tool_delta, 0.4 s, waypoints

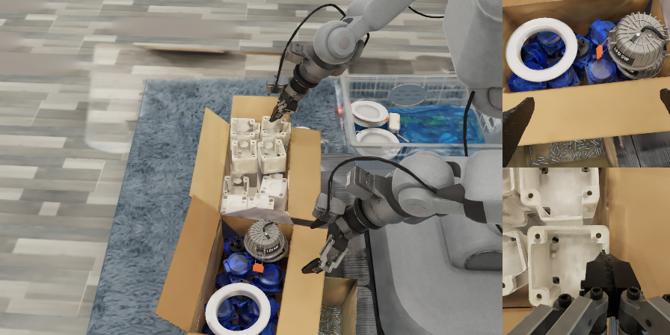R 47 985 1076, -42 90 14, 6 -13 99, 3. L 101 915 622, -55 83 12, 22 1 98, 100. Camera 1160, -1 74 68, 100 1 0

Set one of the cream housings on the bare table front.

R515503444500499499497
